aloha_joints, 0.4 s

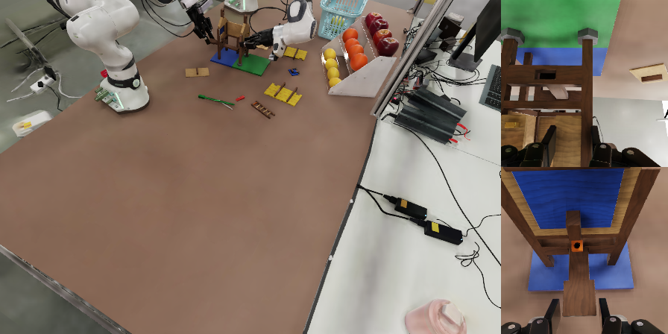R joints -6 -76 104 -130 60 132 56, 68 -14 71, 53 5 -85, 10 -99 1, 41. L joints -24 65 -35 -65 -20 84 -54, 274 -24 132, -90 -10 -42, 11 -99 0, 37. Camera 861 -1141 862, -23 53 -82, 88 47 6
[-0.420, 1.141, -0.610, -1.139, -0.348, 1.467, -0.936, 0.42, -0.105, -1.325, 1.811, -2.272, 1.045, 2.311, 0.970, 0.46]

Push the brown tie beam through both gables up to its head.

[-0.420, 1.141, -0.610, -1.139, -0.348, 1.467, -0.936, 0.28, -0.088, -1.418, 1.824, -2.263, 1.027, 2.324, 1.018, 0.46]
